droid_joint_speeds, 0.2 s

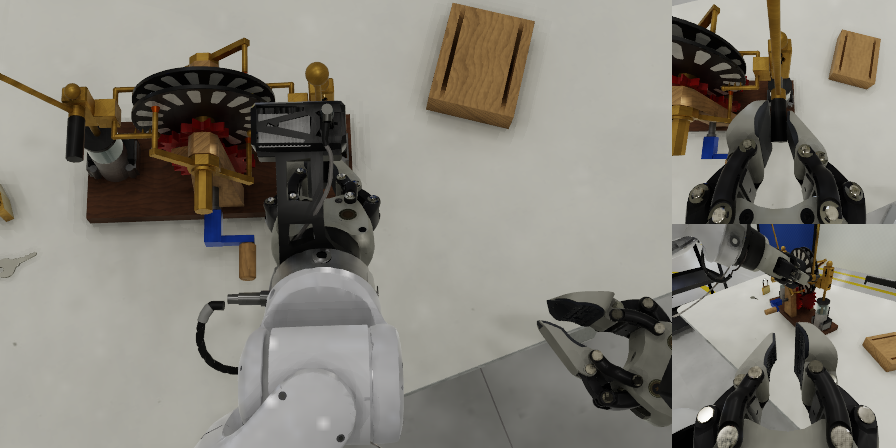R joints -50 -8 -9 -121 -39 11 -46, 311 -161 199, 70 71 3, 71 -70 0, 16. L joints 63 -80 -39 -103 78 38 -54, 493 -25 174, 82 -23 -53, -26 -97 1, 14. Camera 204 50 925, 30 -9 -95, -29 -96 0

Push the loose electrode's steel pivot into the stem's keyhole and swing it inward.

[0.00, 0.00, 0.00, 0.00, 0.00, 0.00, 0.00, 0.87, -0.08, -0.06, 0.00, 0.13, 0.01, -0.04, 0.00, 1.00]
